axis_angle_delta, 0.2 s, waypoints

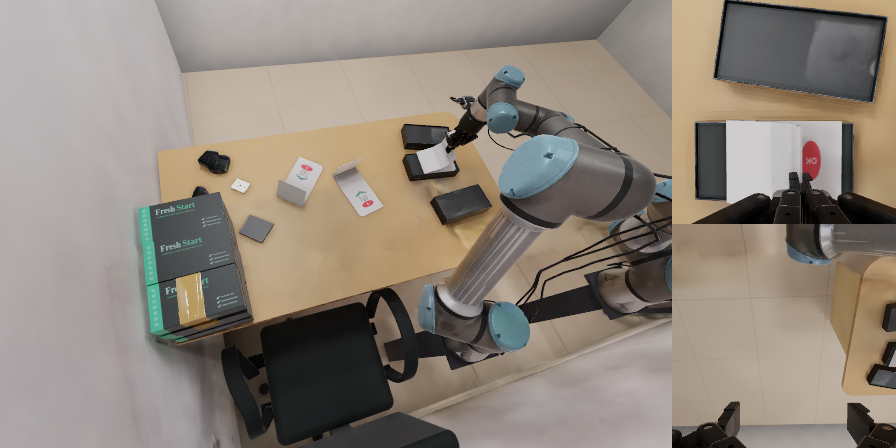R 262 -358 578, 49 0 -87, 0 100 0, 88. L 611 141 115, 0 11 -99, -5 -99 -11, 3. Camera 30 834 949, 39 -22 -89, -25 -96 12

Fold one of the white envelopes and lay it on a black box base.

left position: 0.0 1.6 -1.2; rotation: -1.00 -0.08 0.00 3.1; gripper: 0.0
